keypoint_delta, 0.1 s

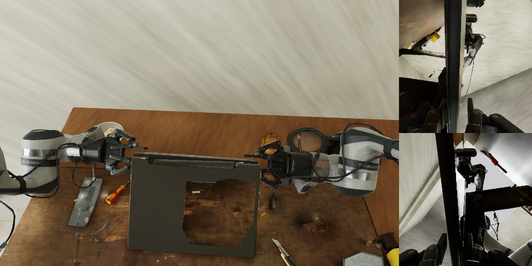R 142 682 533, -98 -20 -7, -7 62 -79, 32. L -159 681 561, 95 -21 -25, 7 -62 78, 31. Camera 839, 1 73 69, 100 -1 0

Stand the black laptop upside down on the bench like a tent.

R504501497501492513498508490 L496500499501491512500509489
